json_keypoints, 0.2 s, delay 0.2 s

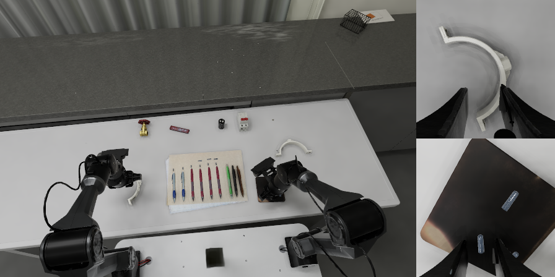R 191 -232 22, -1 0 -100, 50 -87 0, 20. L 261 294 87, 27 1 -96, 2 -100 0, 29. Camera -109 9 942, 52 -2 -85, -8 -100 -2
{"right": {"points": [192.7, -231.5, 142.1, 181.1, -214.5, 22.2, 201.3, -249.5, 22.1]}, "left": {"points": [229.1, 293.8, 203.0, 261.7, 269.9, 87.3, 260.7, 319.0, 87.4]}}

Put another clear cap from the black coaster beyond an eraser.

{"right": {"points": [193.1, -231.6, 133.0, 182.1, -214.5, 13.0, 202.4, -249.3, 13.0]}, "left": {"points": [229.0, 293.7, 202.9, 261.5, 269.4, 87.2, 260.5, 319.7, 87.3]}}
